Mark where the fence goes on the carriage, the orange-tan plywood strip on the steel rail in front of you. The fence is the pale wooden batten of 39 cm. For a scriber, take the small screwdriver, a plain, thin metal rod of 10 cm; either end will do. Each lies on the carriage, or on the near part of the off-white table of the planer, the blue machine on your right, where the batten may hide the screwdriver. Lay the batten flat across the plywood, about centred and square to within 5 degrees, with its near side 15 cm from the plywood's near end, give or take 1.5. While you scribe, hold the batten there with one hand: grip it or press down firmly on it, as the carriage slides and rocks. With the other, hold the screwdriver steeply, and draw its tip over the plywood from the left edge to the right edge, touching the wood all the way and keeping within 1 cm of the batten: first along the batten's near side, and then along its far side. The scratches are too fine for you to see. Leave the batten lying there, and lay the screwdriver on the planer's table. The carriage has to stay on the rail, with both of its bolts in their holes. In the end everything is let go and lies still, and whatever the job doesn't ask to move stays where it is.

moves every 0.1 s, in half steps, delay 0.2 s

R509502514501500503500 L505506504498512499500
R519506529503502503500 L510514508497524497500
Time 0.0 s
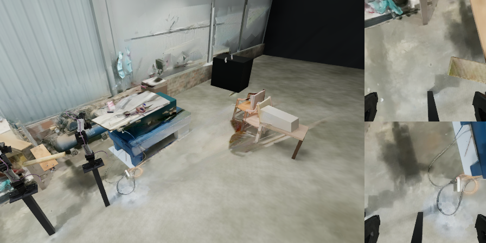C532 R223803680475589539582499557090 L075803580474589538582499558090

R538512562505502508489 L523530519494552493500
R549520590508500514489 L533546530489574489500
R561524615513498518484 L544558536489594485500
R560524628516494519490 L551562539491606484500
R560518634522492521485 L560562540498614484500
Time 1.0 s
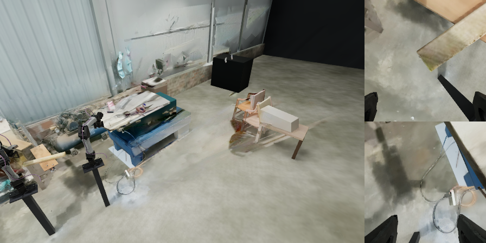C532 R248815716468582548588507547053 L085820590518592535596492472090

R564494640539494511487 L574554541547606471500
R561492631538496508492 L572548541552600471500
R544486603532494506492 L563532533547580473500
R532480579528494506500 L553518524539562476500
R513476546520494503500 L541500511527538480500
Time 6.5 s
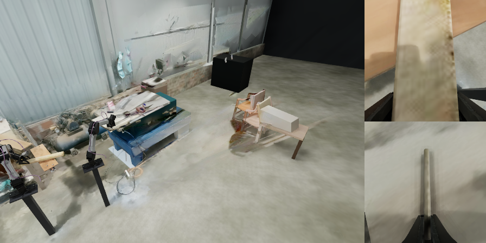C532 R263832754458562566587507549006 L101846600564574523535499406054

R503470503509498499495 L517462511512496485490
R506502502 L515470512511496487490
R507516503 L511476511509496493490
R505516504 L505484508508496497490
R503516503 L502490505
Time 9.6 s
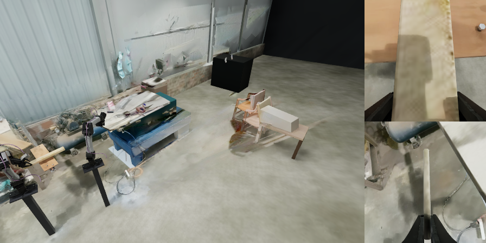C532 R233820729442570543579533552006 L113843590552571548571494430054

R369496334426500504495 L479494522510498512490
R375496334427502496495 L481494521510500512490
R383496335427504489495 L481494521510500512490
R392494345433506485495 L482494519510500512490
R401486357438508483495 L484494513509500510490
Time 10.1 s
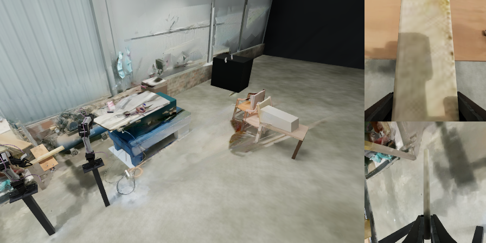C532 R203821702438578508573555540006 L112843591550570550575493434054

R427484389451510483495 L490494509505500508490
R451490415459510484495 L493496506504500506490
R483502449469512486495 L497498503
R501508470476510489495
R508506479482508491495
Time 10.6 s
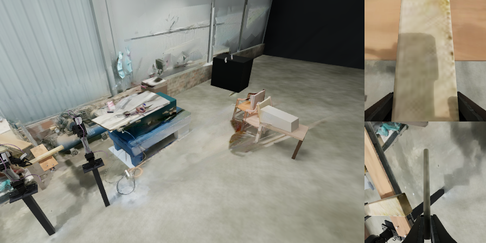C532 R183818679444581484577558526006 L110843593547571553576499435054

R508502484488504493495
R506502483490504494495
R506500485491502495495
R505500487493502495495
R505500491
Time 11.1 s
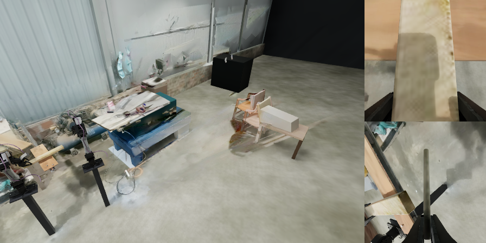C532 R183819678445582482579558520006 L110843593546571553576500435054

R502500494
hold
hold
hold
hold
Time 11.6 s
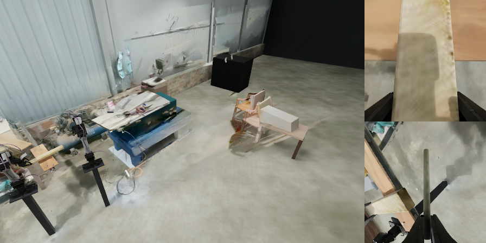C532 R184819677446582481580557518006 L110843593546571553576500435054

L499516504
L497534507501500496490
R489500485496502500495 L496552509
R478500468490504498495 L496564509502500494490
R456500432478510496495 L497558507
R440502400466518493495 L496548509
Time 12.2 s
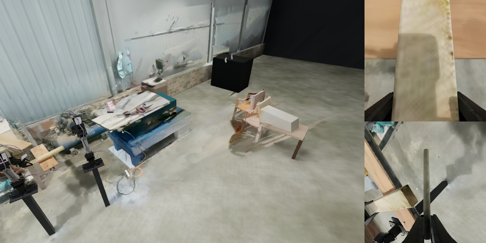C532 R183819676447582480581557518006 L110847593546571553576500435054

R425502373457524488495 L496528509
R418494362452530486495 L497522507
R412488359450534485495 L499520504
R412490359448538480495 L499518502
R414492360447538476495 L499518502
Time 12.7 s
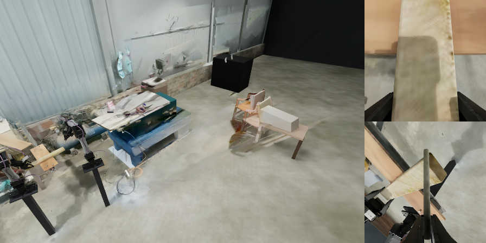C532 R167820651454581464587549499006 L110852594547569555576501435054

R411494363445538470495 L499518502
R406498365447538465495 L498518499
R400500370449536461495 L499516497
R402506375454534459495 L498514495
R408510381457530460495 L498514495495500502490
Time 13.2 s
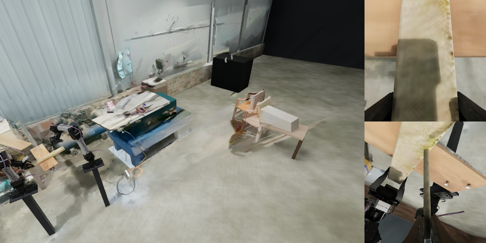C532 R151820624461578450592531476006 L110853595548568556576500435054

R418528406468524471495 L498514495495500502490
R425544428478518479495 L498514495495500502490
R439546453487514489495 L498514495495500502490
R444540468491510495495 L498512495495500502490
R463520484496508500495 L498512495495500502490
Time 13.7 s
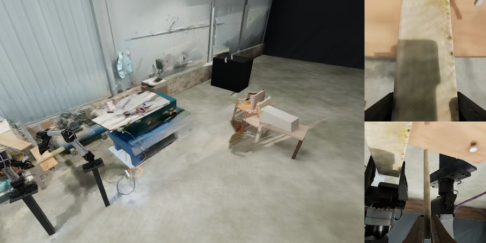C532 R134825602470574440592507462006 L110853595548567556576500435054

R476506495497506503495 L498512495495500502490
R487500501 L498512495495500502490
R490500503 L498514495495500502490
R495502502 L498512495495500502490
R495502502 L498512495495500502490
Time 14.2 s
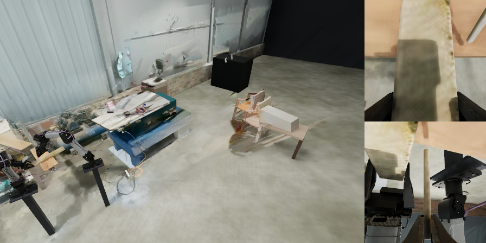C532 R129829598469573440591505459006 L110853595548567556576500435054

R497502501 L498512495495500502490
L498512495495500502490
R499504502 L497512497495500502490
R502504501 L498512495495500502490
R502504501 L498512495495500502490
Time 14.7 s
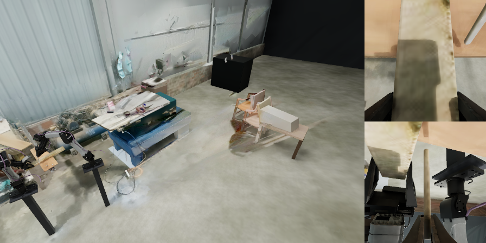C532 R128829598468573440591506458006 L110853595548567556576500435054

R502504501 L498512495495500502490
R502504501 L498512495495500502490
R503504499 L498512495495500502490
R491506501503500499495 L498512495495500502490
R478506502 L497512497495500502490
R476512508504500501495 L498512495495500502490
R479516511 L498512495495500502490
R489520511 L498512495495500502490
R492524510 L498512495495502502490
R495530507 L498512495495500502490
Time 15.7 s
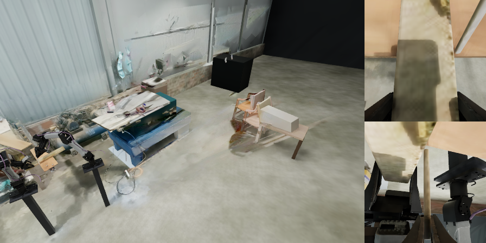C532 R126831599468573440591505458006 L110853595548567556576500435054

R497534507 L498512495495500502490
R499524508 L500512496494500504490
R499522508506500502495 L500512496494500504490
R505518515508500501495 L500512496494500504490
R512516524511500500495 L500512496494500504490
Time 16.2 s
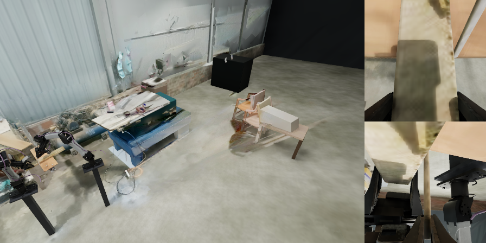C532 R125833599467571438590504458006 L110853595549567556576500435054

R521514534511500500495 L500512496494500504490
R531510542511500498495 L500512496494500504490
R539508554511500498495 L500510496494500504490
R548506565512502496495 L500510496494500504490
R556504573514504492495 L500512496494500504490
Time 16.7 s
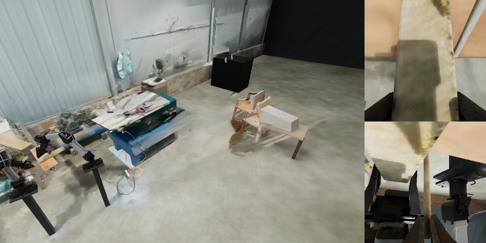C532 R126833600466569436591507460006 L110853595549567556576500435054

R560504572514504492495 L500512496494500504490
R562504569514504491495 L500512496494500504490
R562502567514504492495 L500512496494500504490
R562502567514504491495 L500512496494500504490
R562502567514502492495 L498510495494502504490
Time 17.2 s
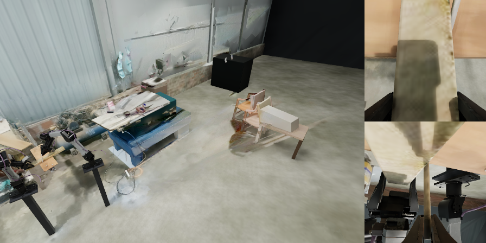C532 R133833610465568436591508459006 L110853595548567556576500435054

R563502565514502492495 L498510493494502504490
R563502565514500492495 L498510493494502504490
R565500566514500492495 L498510493494502504490
R566500564514500492495 L498510493494500504490
R567498566514500492495 L500510494494502504490
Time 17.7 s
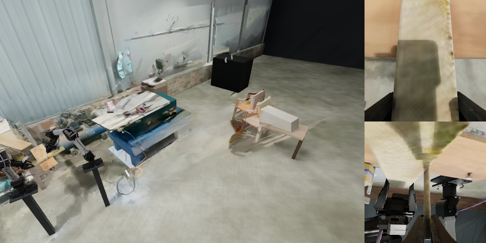C532 R140832619464568436590508458006 L110853595548567556576500435054

R570498568514500492495 L500510494495502502490
R559472546514498492495 L498510493494502504490
R549446523515498495495 L498510493494502504490
R518410509516500498495 L498510493494502504490
R493382502513502501495 L498510493494502504490
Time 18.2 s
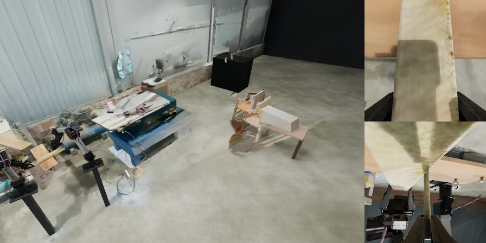C532 R148831629465569436590506457006 L110853595548567556576500435054

R436404516511510504495 L498510493494502504490
R390460531507514503495 L500510494494502504490
R385534492501514492495 L500510494494502504490
R396570454498512484495 L498510493494502504490
R415562414499508487495 L500510494495502502490
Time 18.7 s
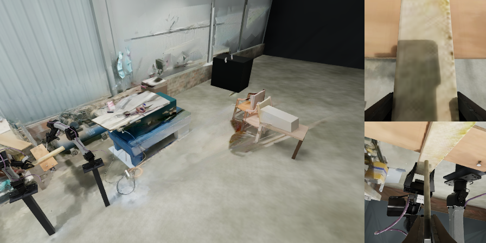C532 R135814634456571445587518454006 L110853595548567557576500435054

R409538401501506496495 L500510494494502504490
R417524421505508504495 L500510494494502504490
R426522442504508506495 L498510493494502504490
R452512475505510504495 L498510493495502502490
R470508495504508501495 L500510494495502502490
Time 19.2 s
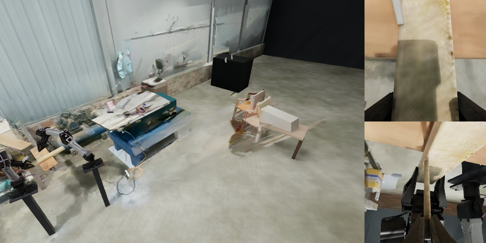C532 R119827615463573443588509454006 L110853595548567557576500435054

R485506507504506501495 L500510494494502504490
R491502507 L500510494494502504490
R492498505 L498510493495502502490
R493500506 L498510493495502502490
R496500505 L500510494494502504490
